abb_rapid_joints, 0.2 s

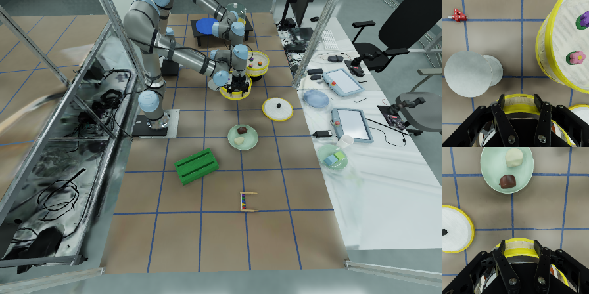R joints 88 -79 107 -119 -90 87, 532 -257 152, -1 0 -100, -100 0 1, 71. L joints -116 -117 -86 -67 91 -116, 531 -26 150, -1 2 -100, 100 1 -1, 71. Camera 424 -1125 998, 0 49 -87, 100 -1 -1
T_ROB_R: MoveAbsJ [87.9,-79.2,107.0,-118.6,-89.9,87.3], vmax, fine, tool0;
T_ROB_R: g_MoveTo 71.5;
T_ROB_L: MoveAbsJ [-116.0,-116.6,-86.0,-67.3,90.9,-116.1], vmax, fine, tool0;
T_ROB_L: g_MoveTo 71.5;

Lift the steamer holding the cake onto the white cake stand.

T_ROB_R: MoveAbsJ [89.9,-82.2,106.5,-115.4,-89.5,89.1], vmax, fine, tool0;
T_ROB_R: g_MoveTo 70.9;
T_ROB_L: MoveAbsJ [-115.2,-112.5,-88.3,-68.7,90.5,-115.2], vmax, fine, tool0;
T_ROB_L: g_MoveTo 70.9;
